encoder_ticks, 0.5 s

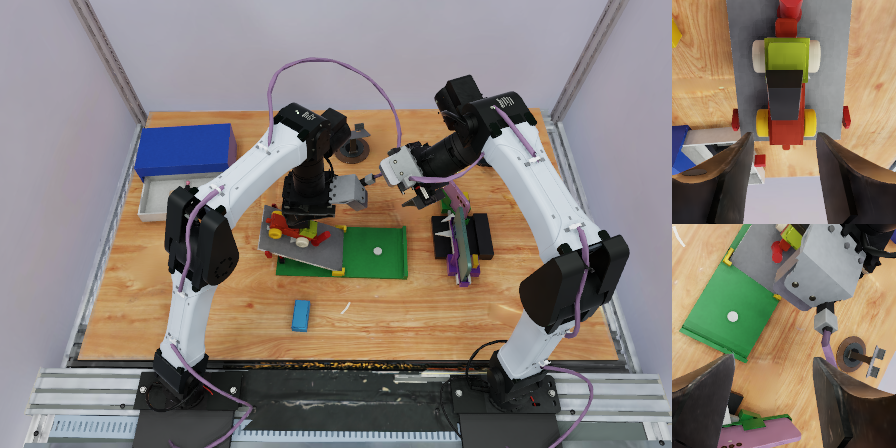R joints 20 97 105 -82 -43 -102, 302 -96 269, -5 71 -70, 80 45 40, 57. L joints -36 122 119 -89 0 57, 325 104 157, -2 1 -100, -100 5 2, 42. Camera -196 -4 958, 52 2 -85, 1 -100 -2
2274,3153,3246,1114,1554,891,57,1634,3432,3405,1036,2046,2695,42

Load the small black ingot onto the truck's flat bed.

2274,3153,3246,1114,1554,891,57,1632,3439,3425,1033,2052,2687,43
